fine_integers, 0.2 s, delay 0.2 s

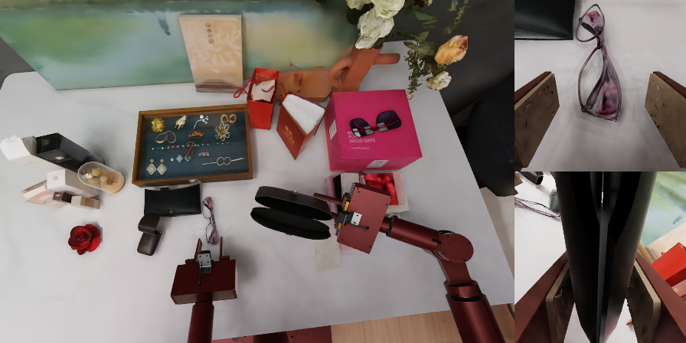R 431 -98 134, 37 91 -21, 80 -20 56, 24. L 336 176 35, 82 7 -57, 9 -100 1, 52. Camera 322 46 683, 33 0 -95, 0 -100 0
43083,-9788,13402,-13729,-17187,-17074,2443,33598,17563,3516,-27485,-1358,-14404,5193

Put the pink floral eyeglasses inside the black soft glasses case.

43071,-9761,13402,-13731,-17182,-17062,1383,35464,17810,1987,-27054,-2401,-14181,4629
